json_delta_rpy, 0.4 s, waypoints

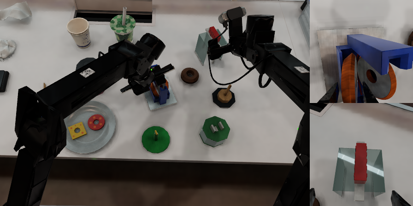R 556 -227 137, 74 28 -61, 36 -93 1, 81. L 427 -6 62, 25 -24 -94, 31 -90 31, 27. Camera 8 -6 737, 47 -1 -88, 1 -100 2

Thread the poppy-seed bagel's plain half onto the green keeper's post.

{"right": {"position": {"x": -15.0, "y": 6.5, "z": -2.8}, "rotation": {"roll": 1.0, "pitch": -0.4, "yaw": 4.3}}, "left": {"position": {"x": 0.4, "y": 0.3, "z": 0.5}, "grip": 0.10}}
